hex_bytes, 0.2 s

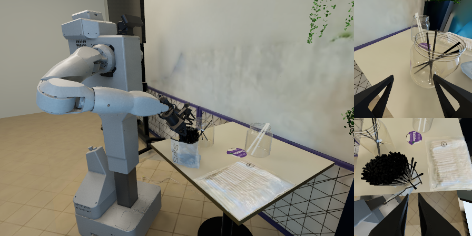R 33 457 1017, 51 81 27, 48 -1 -88, 21. L 113 541 1413, 86 39 -32, -35 0 -94, 89. Camera 675, 0 34 94, 100 0 0

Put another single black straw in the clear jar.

80F80E7F97FF8007F5C18800800800800800800027
